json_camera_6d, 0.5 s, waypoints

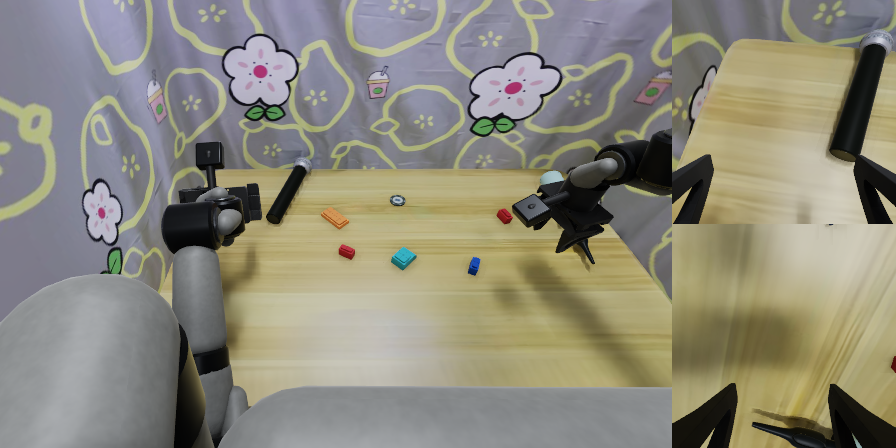R 404 23 625, 0 70 72, -28 -69 67, 57. L -213 -48 658, -11 -22 97, 99 -9 9, 89. Base. Camera 568, 0 -69 -72
{"right": {"position": [0.404, 0.023, 0.625], "rotation": [-0.961, 0.198, -0.191, -0.276, -0.690, 0.670], "gripper": 0.057}, "left": {"position": [-0.213, -0.048, 0.658], "rotation": [-0.071, -0.972, -0.226, 0.991, -0.094, 0.091], "gripper": 0.089}, "base": [0.000, 0.000, 0.000]}

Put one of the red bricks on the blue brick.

{"right": {"position": [0.404, 0.023, 0.625], "rotation": [-0.962, 0.198, -0.191, -0.275, -0.691, 0.669], "gripper": 0.057}, "left": {"position": [-0.212, -0.048, 0.658], "rotation": [-0.071, -0.972, -0.226, 0.992, -0.093, 0.089], "gripper": 0.089}, "base": [0.024, 0.003, 0.000]}
